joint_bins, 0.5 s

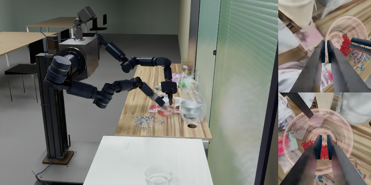R joints 152 -119 3 35 30 -48 -129, 556 89 62, 58 34 -74, 51 -86 0, 11. L joints -142 -101 119 -45 -35 77 2, 599 164 65, 13 -43 -89, -50 -81 32, 5. Camera 573 -1774 854, -10 93 -34, 99 11 0

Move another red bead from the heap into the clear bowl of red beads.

128 148 138 173 118 103 134 32 128 128 128 128 128 128 128 2
